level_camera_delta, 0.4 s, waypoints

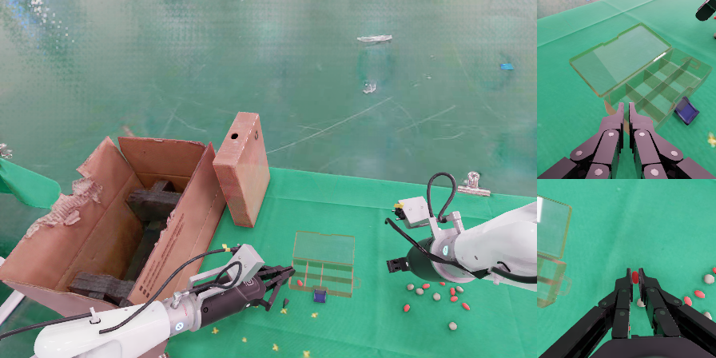R 202 679 325, -6 91 41, 99 0 13, 8. L -40 685 322, 70 52 49, 58 0 -82, 4. Camera 725, -9 75 66, 99 12 0

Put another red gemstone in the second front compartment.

R364490484521473506492 L498506497499500501499
